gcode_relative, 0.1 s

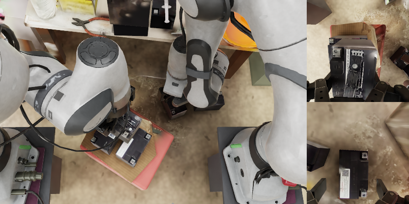R 247 -165 122, -13 -5 -99, -39 92 0, 88. L 88 40 406, -10 -6 -99, 83 -55 -5, 68. Camera -108 6 1216, 29 -7 -95, -2 -100 7

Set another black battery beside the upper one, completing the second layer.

T1 G91 G1 X1.8 Y0.1 Z-0.7 A0.1 B0.0 C0.2 S88.4
T2 G91 G1 X0.0 Y0.0 Z0.0 A0.0 B0.0 C0.0 S27.8
